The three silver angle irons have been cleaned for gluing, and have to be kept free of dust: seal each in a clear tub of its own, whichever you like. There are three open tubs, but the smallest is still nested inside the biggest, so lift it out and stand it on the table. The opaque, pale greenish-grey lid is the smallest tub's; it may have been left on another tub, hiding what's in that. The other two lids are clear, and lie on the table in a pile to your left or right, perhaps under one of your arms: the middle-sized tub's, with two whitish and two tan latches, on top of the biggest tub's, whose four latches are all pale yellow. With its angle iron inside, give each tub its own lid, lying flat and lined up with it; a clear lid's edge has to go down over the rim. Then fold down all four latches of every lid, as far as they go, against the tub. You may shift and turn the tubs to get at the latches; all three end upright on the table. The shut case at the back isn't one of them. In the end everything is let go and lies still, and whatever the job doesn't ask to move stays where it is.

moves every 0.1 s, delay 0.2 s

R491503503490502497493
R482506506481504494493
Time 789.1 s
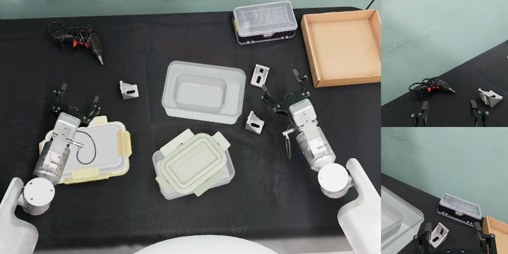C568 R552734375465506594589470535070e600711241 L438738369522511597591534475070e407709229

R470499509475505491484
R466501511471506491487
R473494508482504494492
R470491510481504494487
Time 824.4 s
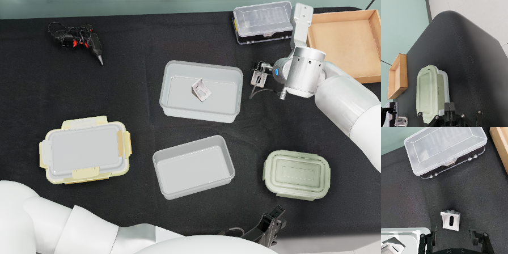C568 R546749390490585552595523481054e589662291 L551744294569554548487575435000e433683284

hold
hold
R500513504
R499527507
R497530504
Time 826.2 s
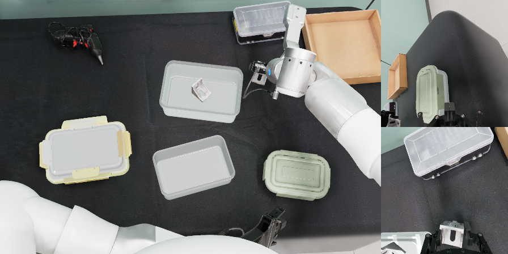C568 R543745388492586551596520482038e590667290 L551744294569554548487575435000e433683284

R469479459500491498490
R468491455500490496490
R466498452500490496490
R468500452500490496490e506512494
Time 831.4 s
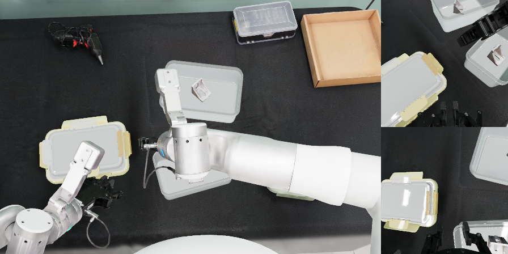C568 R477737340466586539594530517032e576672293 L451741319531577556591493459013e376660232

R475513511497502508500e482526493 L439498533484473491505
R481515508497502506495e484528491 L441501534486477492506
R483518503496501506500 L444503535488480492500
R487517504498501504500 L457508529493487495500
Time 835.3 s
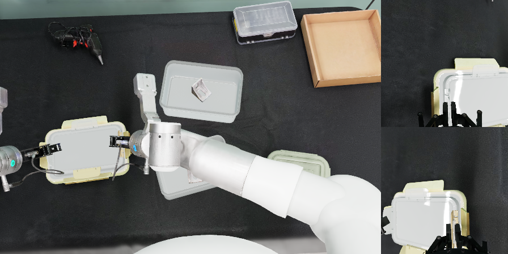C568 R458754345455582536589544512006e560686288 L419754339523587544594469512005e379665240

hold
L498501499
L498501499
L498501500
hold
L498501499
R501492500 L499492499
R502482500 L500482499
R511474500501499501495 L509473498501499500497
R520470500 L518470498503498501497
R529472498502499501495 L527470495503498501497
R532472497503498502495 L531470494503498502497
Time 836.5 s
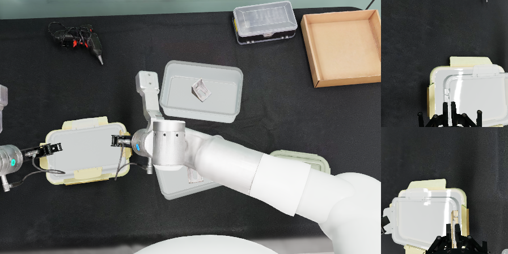C568 R463747343454582535589544512006e567685289 L423746337521587544594470514005e378663239

R534473497503498502495e539501491 L533471494503498500497
R534474497502498502495e537502488 L533472494503499499497
R535480495502498502495 L534477492504499499497
R539484495502498502495 L537480492504498499497
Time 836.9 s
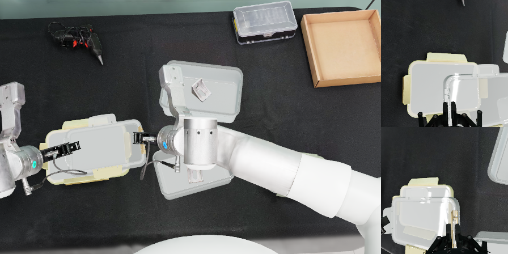C568 R478736341450579536587546518006e584683286 L438735333519586547594470516005e378662240

R540490495502498502495 L539487490503497499497
R541495495503498502495 L541491490504498499497
R542499493503497502495e539499473 L542495489504498499497
R542500493503497503495e537498471 L542497488504498499497e512522517
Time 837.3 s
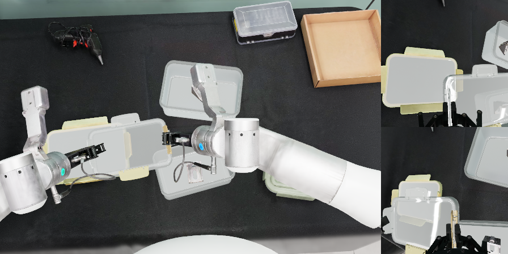C568 R492733339447577537585548522005e598682279 L452730330519584552593468518005e380665243

R542501493502498503496 L542498488503498499497e515525518
R542502493502498502496 L543499487503498498497
R542504494 L543502489503498498497
R542507492502499501496 L542505488502499498497
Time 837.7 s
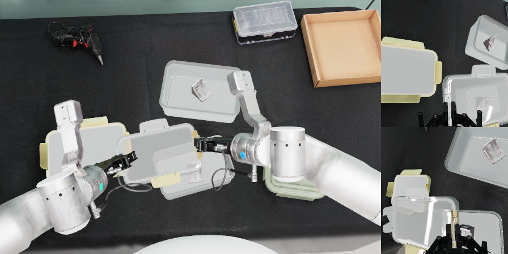C568 R510733336442573537582551527005e613679267 L471730324517580557592466520005e387674252

R538509493 L538507490
R534510493 L534510491
R519505497 L519507496
R506501499 L507502498e504498506
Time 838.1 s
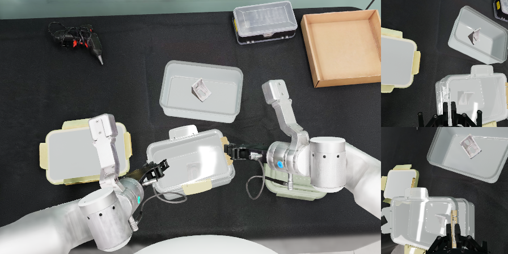C568 R523737333441572538581551529005e621675259 L484732321518579559592465520005e393680259

R499498501 Le499495503
R499498502 L499499502
R499497502 L499499502
R499497502 L499499502
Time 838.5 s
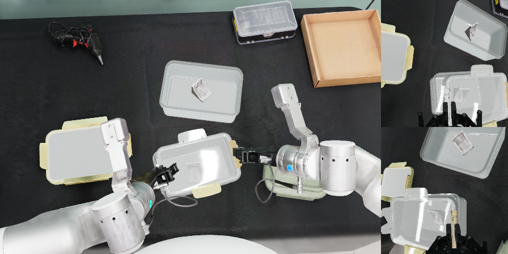C568 R525738333442572537581551529005e623674257 L486733320518579558592465519005e396681261

R499497502 L499499501
R499497502 L499499501
R499497502 L499499501
R499498501 L499499501
L499499501
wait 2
R498503502500499500496 L498503501500499500497
R497507503499498500496 L497508501500498500497
R498509502 L498510501
R499509500 L500509500
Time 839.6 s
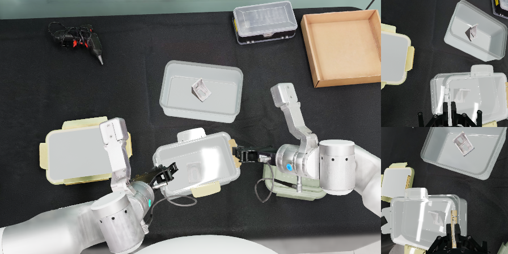C568 R524738333441572537581551530005e622675257 L485734321517579558591465521005e396681261

R498506499 L499505500e498493503
R497505498 L497503499e496490502
R495502498 L495500499
R494502498 L494499498
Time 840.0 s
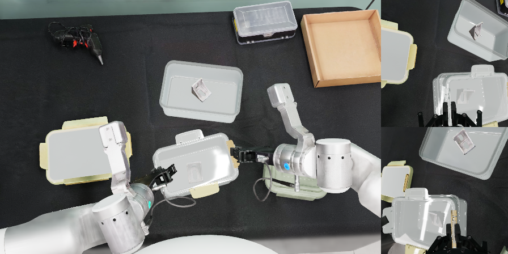C568 R523740334441572536580551530005e621676259 L484737321517579558591465521005e395680261

R496501498503500497496 L495503499503500497497
R497499498506501495496 L497506499505501496497
R497499497503500496496 L496509498503501496497e491497490
R497499499501500496496 L497508500501500495497
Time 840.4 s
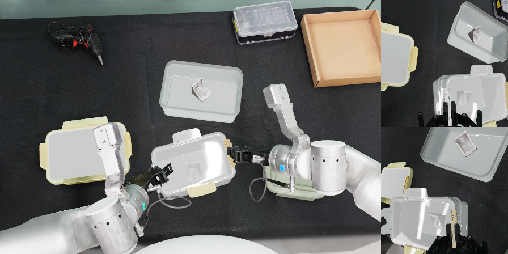C568 R522740334444572540583547532005e620677259 L482737321520576562590461519005e392678258

R497499503 L497504504
R496499505 L496502505
R498501505 L498501505
R499500505 L499500506
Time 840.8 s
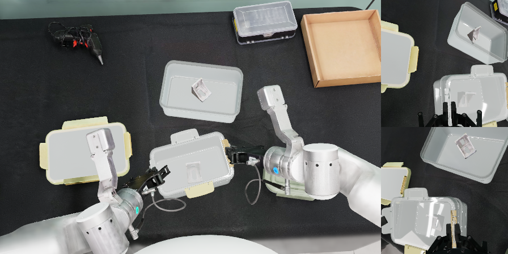C568 R521740334446574541584543532005e619677261 L481739322523574563588457518005e390677256

R499503505495500498496 L499502506495500499497
R499505505489500497496 L499504506490500497497
R499505507489500497496 L499504508490500497497
R499505506491500497496 L499504507491500498497
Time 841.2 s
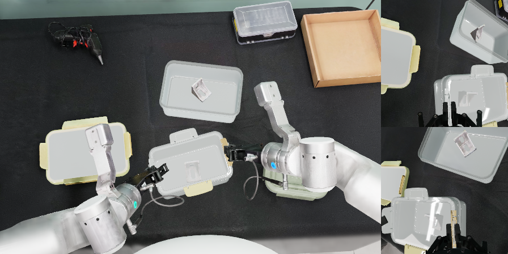C568 R521741335448578534585544528005e617678264 L481741323525579556587457522005e390677256

R499504504495500498496 L500502505495500499497
R499501503 L500500503
hold
hold
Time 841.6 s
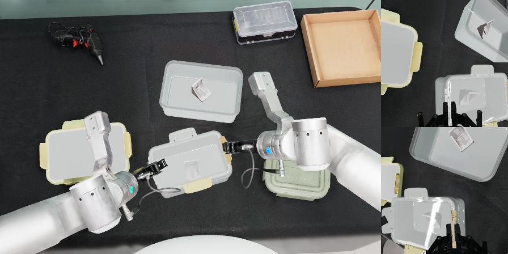C568 R520742337450582528586544525005e614678268 L480742324526583550587457525005e391676258

hold
R500500500500500500520 L501500501500500500521
R500500500500500500520 L501500501500500500521
R500500500500500500516 L501500500500500500516
hold
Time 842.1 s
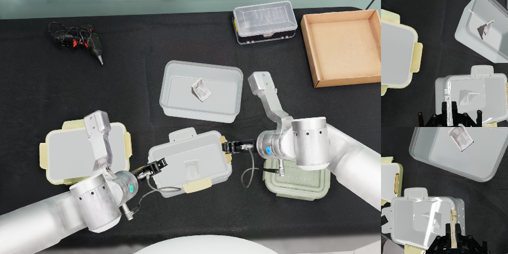C568 R520743337450582528586544525020e613678268 L480742325526583550587457526020e391676258

hold
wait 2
R506499498 L496498494
R512498497 L492497489
R519502502 L484502492
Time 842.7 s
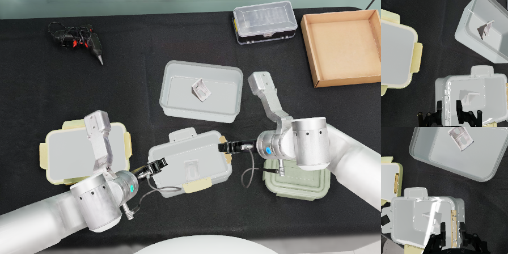C568 R521742337450582528586544525023e614678268 L480742324526583550587457525024e390676257

R521507508 L479508496
R516512507 L483513497
R510515504 L490516497
R504515501 L497516497
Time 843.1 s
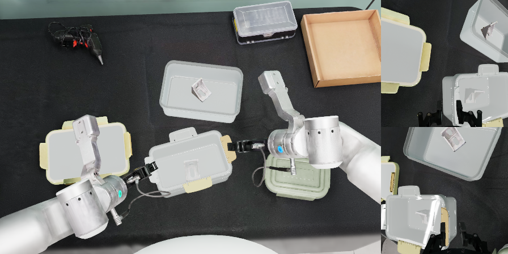C568 R527744339450582528586544525023e616677266 L474743323527582550586457525024e387674252

R502515500 L498516497e501509495
R498514498 L502515498e503511497
R495514496 L506514497
R494510495 L508509498
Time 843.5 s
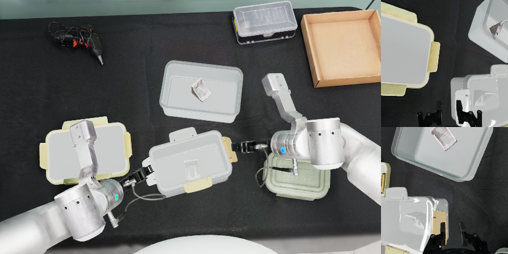C568 R528749339450582528586544525023e616678266 L473749322526583550587457526024e387676251

R494506495 L508506499
R496503498 L505504498
R496501497 L504502497
R501501498 L500501496
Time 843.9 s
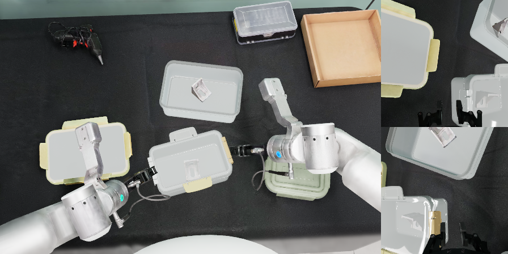C568 R527752338451582529587543524023e615679266 L474751323525583550587457526024e388678252

R505501499 L495501495
R508485500 L493485494
R510470502 L492471495
R493467494503499497494 L508468511497510496494
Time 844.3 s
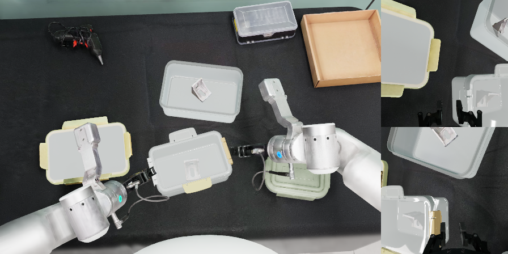C568 R528749337450582527586544524023e616678266 L473748321526583549587457526024e388676252

R477474483504498493494 L523475523493519493494
R464483472504496492489 L530482535492522492489
R460490470505496492492 L534489537491524491492e531511539
R459494466505496491491e478515516 L535493537490525490491e542513544
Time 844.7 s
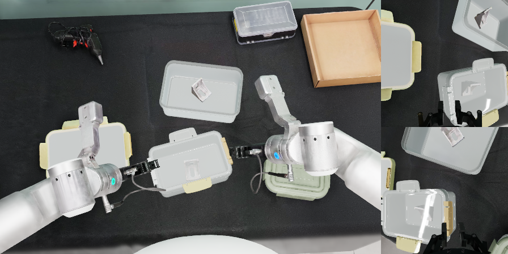C568 R520740330459586531590533528015e613678268 L482739329546584529587451506015e393675260

R459494466504495491494e473515520 L536494535489524490494
R464495471503496494490 L529495529491518493491
R472496478503497495494 L523495524494514495495
R485497489501498498500 L512498512497507497500
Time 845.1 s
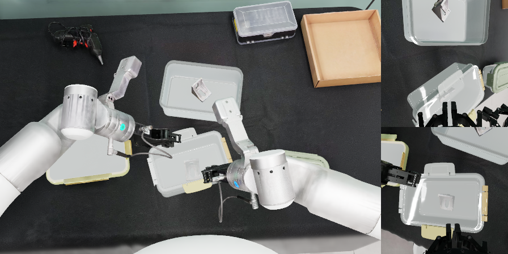C568 R508738319467588534592522533000e607681274 L494737340560580502580440489000e405677273

R493498496e497496505 L504499505
Re500495503
R501500502
R501500501
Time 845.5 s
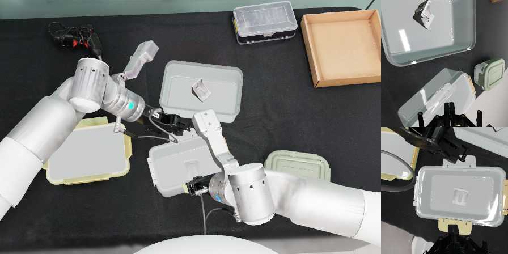C568 R504738316468589534591519535000e602682277 L497737343562578496577438485000e414676279

hold
R500506503 L503507498
R498512504 L507513496
R500516496 L506516503
R502517487e503499498 L503515512e516497509
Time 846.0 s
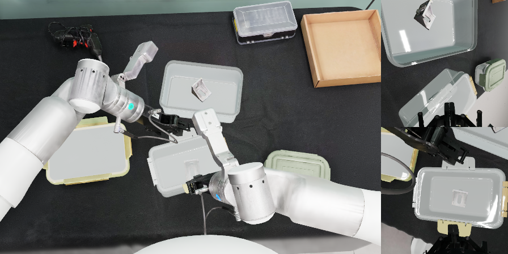C568 R503739318468588535592519535000e602682277 L498739343562578497577438485000e415677280

R502517486e504497498 L501513512e514493510
R503515492 L498513510
R502514494 L498513505
R503514493 L500512500
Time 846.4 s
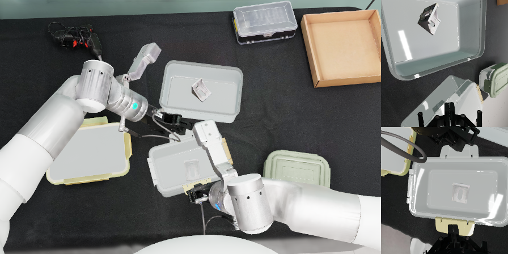C568 R504746314468588534592519535000e603682276 L498745347562578497577438485000e419677282

R502513498 L500512496e502493504
R501512503 L500513494e499491504
R500508506 L496509495
R499505506e497496505 L499504494
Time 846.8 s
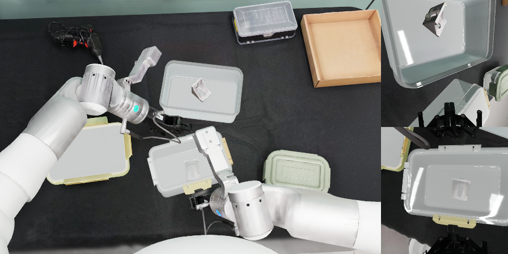C568 R504751313468588534592519535000e603683275 L498750347563578497577438486000e420676283

R499502504e498495505 L501501496
R500500503 L501502497
R501499498 L500502502
R502499494 L499501506e509491507
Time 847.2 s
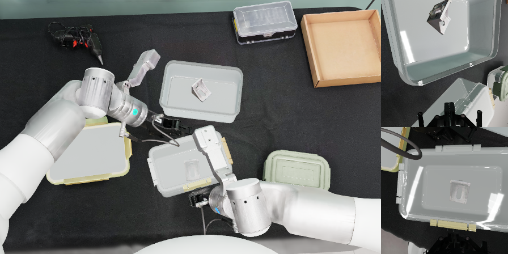C568 R504752313468589534592520535000e603683276 L497750346562578497577438485000e420675283

R502500495 L499501504e507491506
R502501498 L498499503
hold
hold
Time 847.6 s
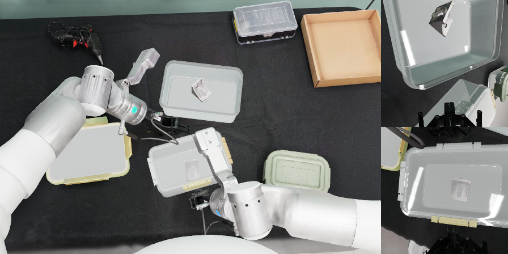C568 R504752312468588534592520535000e603683276 L497751347562578496577438485000e421673284

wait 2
R501486496 L499482503
R502471494 L497464507
R495460503500500502514 L476470505503497502514
R489458511499501503506 L456485499505493503507
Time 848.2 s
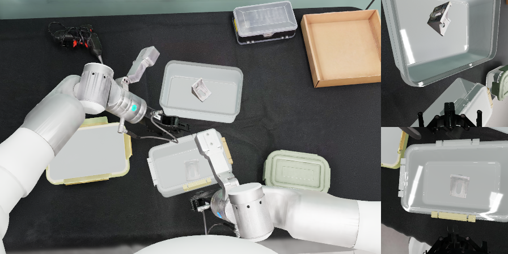C568 R505747310468589533592520535000e603681276 L496744348562578496577438486000e417671283

R480466520497502505506 L443498493505491504507
R473474526496502506500 L442502492506491504500
R469485531495503507508e477493519 L443505492505491504506
R465490533494503509508e474497517 L443507491505491504505
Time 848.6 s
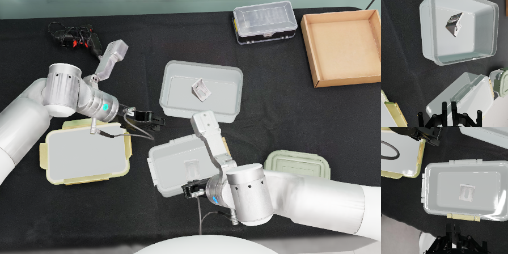C568 R497734318463588528591528530007e598678282 L474741347557581511582443491009e400666272

R466495534493504509512 L443506491505491504508
R466497533492504509508 L444505491505491504506
R466501532493504508511 L444505492505490504508
R466504532493504508507e463517506 L444505491505490503506
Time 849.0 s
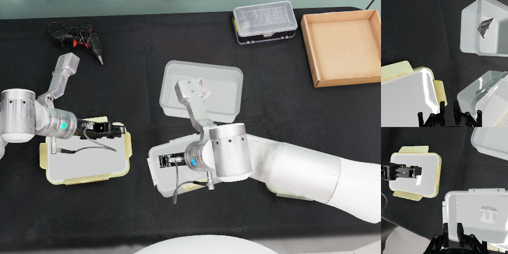C568 R483732330453586521588542522020e587679287 L451743343550583524586449498018e388664258

R468513528493503508509e463523501 L443505491505491504508
R470522523493503508506 L443505491505491504506
R479532516494502505506 L445509492505491504508
R485537513496502503500 L444513491504491504506
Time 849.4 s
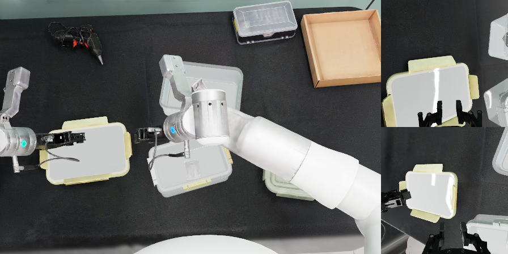C568 R471738341445582516584553514029e574684288 L428745341542583538588453505027e380661246

R491536508497501502500e479519492 L454516491503492503506
R493530504e482517492 L462517493503493503500
R494516500498501502500 L480511494501497501500
R498504499 L493505496
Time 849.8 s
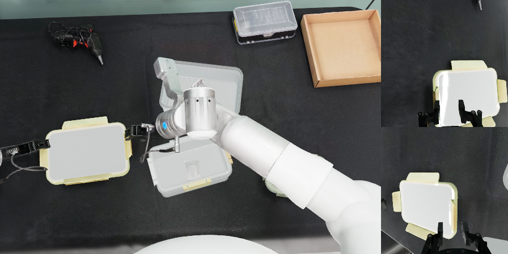C568 R467750345444581514583555512031e567688287 L413749339535582546589456511033e378660239

hold
hold
hold
hold
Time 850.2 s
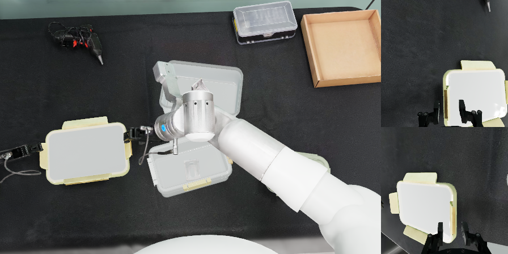C568 R467752345443581514582556511031e565690286 L411750338534582546589456512033e378660238

R496506500 L503507499
R492512499 L506513499
R490515497 L508515499
R491514497 L507515500
R492511498500500500492 L507511501500500500491
R493509499500500500492 L508509500500500500491
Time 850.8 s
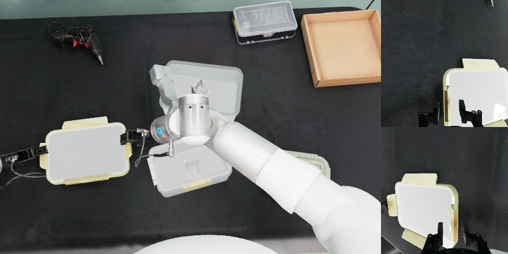C568 R463756344443581514582556511031e562691286 L414756338534582546589456512032e378662239

R495505499499500500470 L505505500500500500470
R498503499499500500474 L503502499500500500474
R499501500500500500486 L501500500500500500486
R499500500500500500493 L501500500500500500494
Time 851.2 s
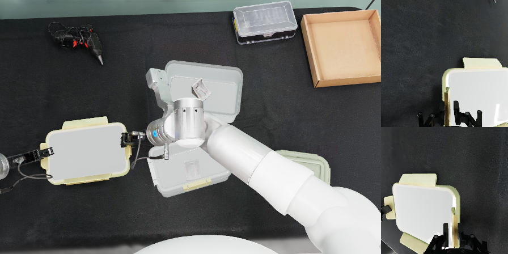C568 R462758344443581514582556511008e560691285 L415758338534582546589457512007e379663240

R499500499500500500493 L501500500500500500494
R499500499500500500493 L501500500500500500494
R500491500 L502490501
R500481500 L502480501
R507471504 L509470507501501499494
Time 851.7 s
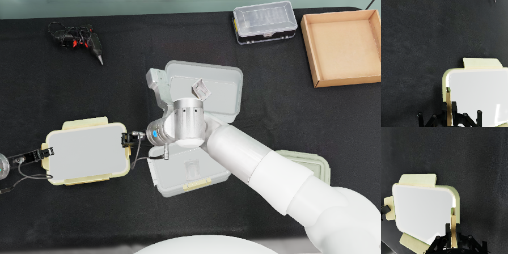C568 R462758344443581514582556510008e561691286 L415757337533583545590457512007e379662240

R514465508502501500493 L516466512
R521464511502503499493 L523464516503503499494
R523464511502503500493 L525464517503503499494
R527467513502503500493 L529467520502503500494
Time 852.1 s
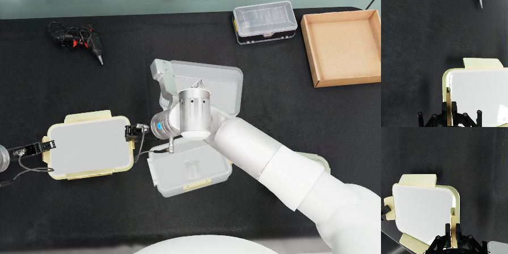C568 R467746346444582515583555509008e566689287 L420746340535583545590457510007e378660241

R531472514502503499493e518501496 L533471521502504502494
R534481515502503499493e516506493 L537480523503504503494
R535489515502504500493 L539489523503504504494
R538497515502505499493 L541495524503505504494
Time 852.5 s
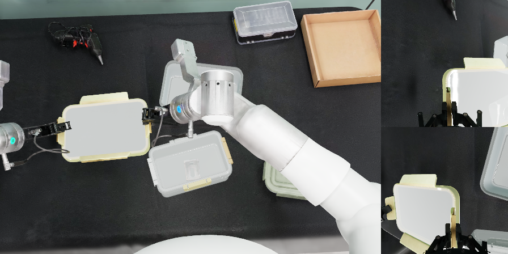C568 R481734352446582520584554506008e576688286 L434736349534583545592460505007e382661249

R539498515502505499493 L542496524502505504494
R539500515502504499493 L542498524502504504494e522513531
R539500516502504499493e514505491 L542499524503504504494e525513530
R538499515502504499493e512506491 L542501523502504503494
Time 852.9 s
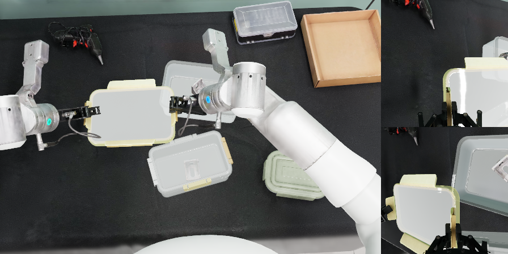C568 R495734358448582526585553503008e583688284 L448735357531584545594466499008e388663260

R537500514501504499493 L541501522502504504494
R537499515501504499493 L541499523503504504494
R537500515502504499493 L542499523503504504494
R538499515502504499493 L542498523503504504494
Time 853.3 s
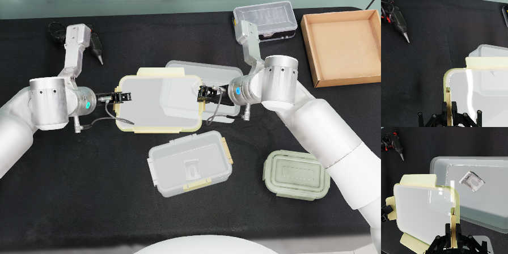C568 R510734364451582530586551499008e589689281 L464736366528584545596472493007e400667272

R538499515502505499493 L542498523503504504494
R534500514501504499493 L538499521502504502494
R530500513501503499493 L533499519502504499494
R517499507 L519498511e517505507
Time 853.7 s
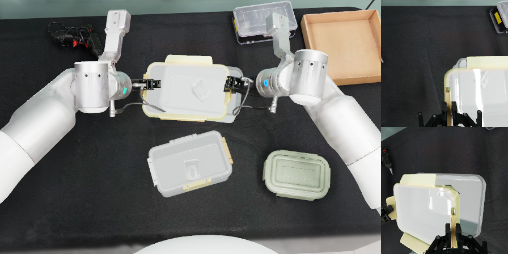C568 R526734370455582535587550495008e594687279 L480737375526584547596477487007e412668282

R504498502 L506497504e506504501
hold
hold
hold
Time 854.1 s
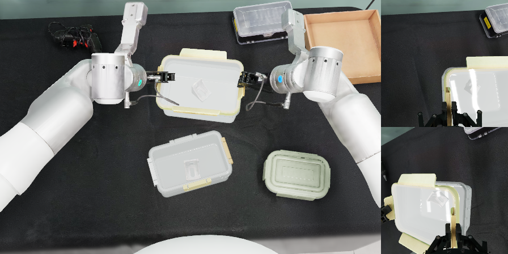C568 R530734372456582537587549494008e596687278 L484736378528583547596476485007e418669284

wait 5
R499504500 L500504500
R499508500499501501493 L500509501499500500494
R500510500 L501510500
R500511500 L501509499
R502507499 L503505499
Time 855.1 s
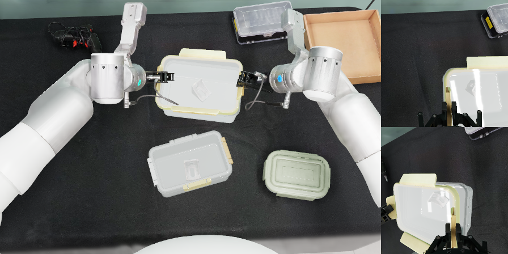C568 R529735372455582536586550494008e596687279 L484739379528584547596476485007e419669284

R504504499 L505503499
R507503499 L507501499
R507502499 L508501498
R506504499502500502493 L507499498502500502494
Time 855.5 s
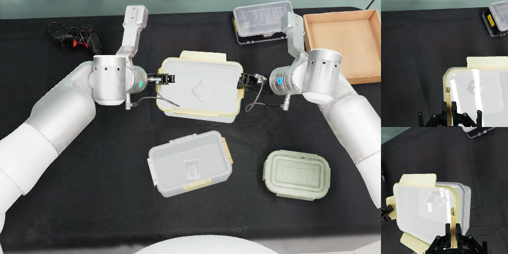C568 R531737372455582536586550493008e596687278 L485740379528584547596476485007e420670285

R504506499504499504493e512501491 L505498499504500504494
R504509500503500504493e510500493 L505498500503501504494
R505509501501500503493 L505498501501501504494
R503506503 L504498503
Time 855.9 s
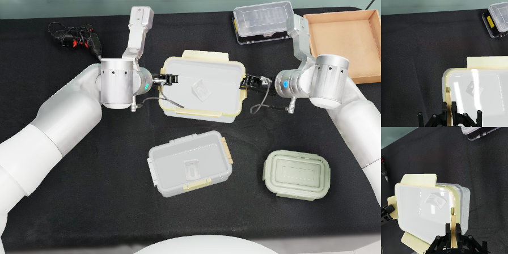C568 R532738372451578539584554496008e598687276 L486740379524583550597481485007e421670285

R503503505 L504498504
R501501505 L503499505
R501500506 L502499505
R501503505496500501493 L502501505496500501494
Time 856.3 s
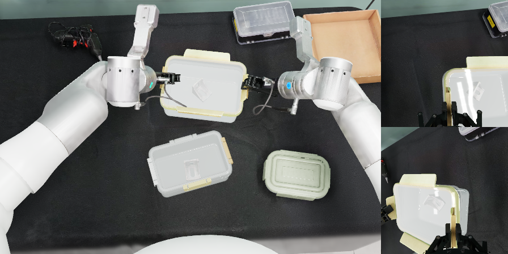C568 R533740374450577539583556496008e598687277 L487740380522584550597483485007e424669287

R501505504491500501493 L502504505491500502494
R501506504490500501493 L503504504491500501494
R500506504492500501493 L502505504492500501494
R500505502496500500493e494491509 L501503503496500501494
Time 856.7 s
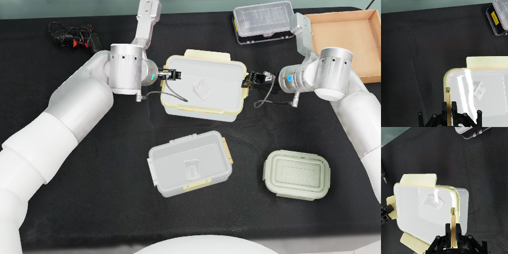C568 R533741375448580531582556491008e594685280 L487741382521589541598483486008e430668289

R500502501e500493504 L501500501
hold
hold
hold
